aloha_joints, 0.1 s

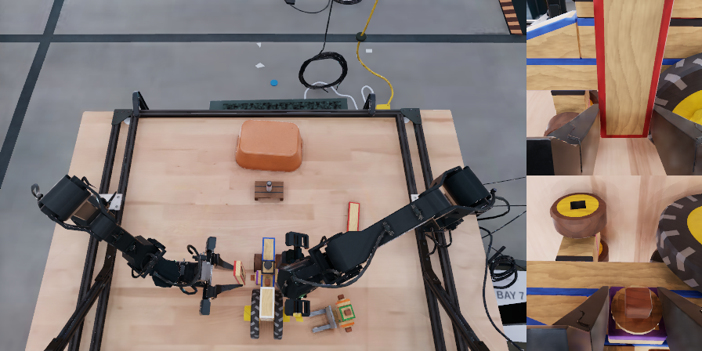R joints 26 108 80 -35 13 -155, -164 -32 120, 1 50 -87, -100 3 0, 31. L joints -35 110 29 63 -32 -9, -163 70 93, -3 -97 -25, -100 3 0, 31. Camera -298 -4 1021, 41 1 -91, 0 -100 -1
[-0.611, 1.919, 0.509, 1.103, -0.562, -0.161, 0.39, 0.448, 1.891, 1.403, -0.609, 0.228, -2.711, 0.39]

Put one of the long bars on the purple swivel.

[-0.601, 1.932, 0.531, 1.093, -0.557, -0.156, 0.00, 0.448, 1.891, 1.403, -0.609, 0.228, -2.711, 0.00]
